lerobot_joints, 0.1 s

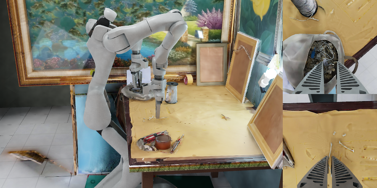R joints 45 -2 -135 -126 19 -18 38, 129 18 43, -1 -1 -100, 5 100 -1, 10. L joints 160 63 -75 -148 -17 74 -56, 51 443 102, 4 3 -100, -72 -69 -5, 39. Base. Camera -171 -1703 823, 11 93 -34, 99 -12 0
{"right_j1.pos": 44.5, "right_j2.pos": -2.1, "right_j3.pos": -134.5, "right_j4.pos": -126.0, "right_j5.pos": 19.4, "right_j6.pos": -17.7, "right_j7.pos": 38.1, "right_grip.pos": 8, "left_j1.pos": 160.1, "left_j2.pos": 63.3, "left_j3.pos": -74.5, "left_j4.pos": -147.9, "left_j5.pos": -17.0, "left_j6.pos": 73.7, "left_j7.pos": -55.9, "left_grip.pos": 32, "forward.pos": 0.0, "left.pos": 0.0, "turn_left.pos": 0.0}

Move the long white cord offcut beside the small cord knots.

{"right_j1.pos": 44.3, "right_j2.pos": -3.1, "right_j3.pos": -133.3, "right_j4.pos": -131.8, "right_j5.pos": 19.4, "right_j6.pos": -23.2, "right_j7.pos": 37.9, "right_grip.pos": 6, "left_j1.pos": 160.1, "left_j2.pos": 63.3, "left_j3.pos": -74.5, "left_j4.pos": -147.9, "left_j5.pos": -17.0, "left_j6.pos": 73.7, "left_j7.pos": -55.9, "left_grip.pos": 33, "forward.pos": -0.1, "left.pos": 0.0, "turn_left.pos": 0.0}
